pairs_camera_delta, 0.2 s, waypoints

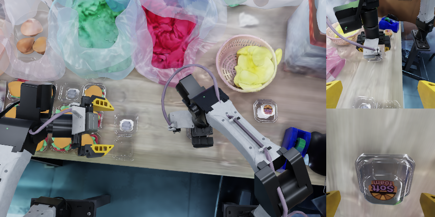R 116 57 902, 4 30 95, -6 -95 30, 93. L -136 47 707, 93 6 37, 5 96 -27, 90. Camera 953, 0 -25 -97

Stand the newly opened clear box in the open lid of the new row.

R: position x=-4 y=-11 z=-17 rotation rx=+2.7 ry=-1.8 rz=-0.6 grip=+1 | L: position x=+0 y=+0 z=+0 rotation rx=+0.0 ry=+0.1 rz=+0.0 grip=+1
